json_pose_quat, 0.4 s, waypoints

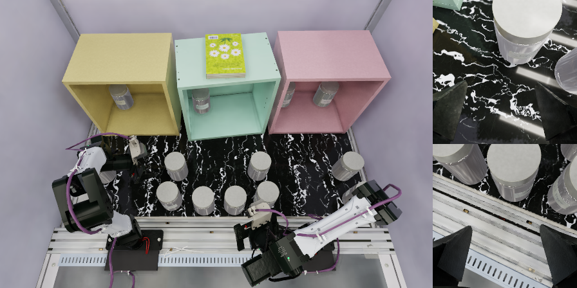R 29 -90 134, 74 39 -55, 41 -91 -8, 86. L 266 267 91, 31 -82 -48, -94 -34 -4, 87. Camera -144 4 974, 49 1 -87, 0 -100 -1
{"right": {"position": [0.029, -0.090, 0.134], "rotation": [0.134, -0.863, -0.169, -0.456], "gripper": 0.086}, "left": {"position": [0.266, 0.267, 0.091], "rotation": [0.280, 0.698, -0.503, 0.426], "gripper": 0.087}}

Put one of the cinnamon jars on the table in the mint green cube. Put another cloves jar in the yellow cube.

{"right": {"position": [0.029, -0.100, 0.124], "rotation": [0.106, -0.852, -0.189, -0.477], "gripper": 0.087}, "left": {"position": [0.254, 0.241, 0.109], "rotation": [0.341, 0.656, -0.523, 0.424]}}
